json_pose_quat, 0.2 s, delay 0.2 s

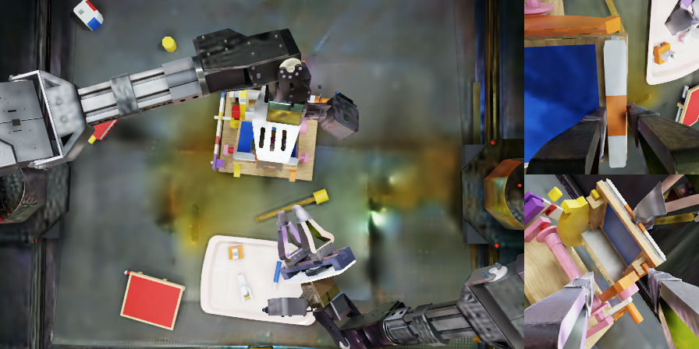R -39 -44 123, 88 48 3, 27 -54 79, 36. L 54 -4 151, -49 6 -87, -87 8 49, 13. Camera -6 -4 846, 4 1 -100, 1 -100 -1
{"right": {"position": [-0.039, -0.044, 0.123], "rotation": [0.149, 0.528, 0.454, 0.702], "gripper": 0.036}, "left": {"position": [0.054, -0.004, 0.151], "rotation": [0.168, 0.649, -0.716, -0.192], "gripper": 0.013}}

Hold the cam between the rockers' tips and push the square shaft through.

{"right": {"rotation": [0.148, 0.528, 0.455, 0.702]}, "left": {"position": [0.055, -0.004, 0.152], "rotation": [0.166, 0.647, -0.719, -0.194], "gripper": 0.033}}
